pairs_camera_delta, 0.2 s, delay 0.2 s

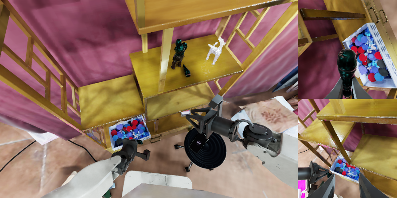R 161 60 560, -71 -26 66, 69 -46 56, 33. L -77 227 787, 23 -18 96, -18 96 22, 11. Base. Head 6 62. Camera 1119, 0 -47 -88

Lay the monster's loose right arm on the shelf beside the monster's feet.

R: position x=-16 y=+23 z=+15 rotation rx=-6.1 ry=-4.2 rz=-1.7 grip=+1 | L: position x=+22 y=-12 z=-37 rotation rx=+3.0 ry=+2.8 rz=+4.2 grip=-4 | base forward=+0 left=+0 turn_left=+0.0 | head pan=+0.0 tilt=+0.1
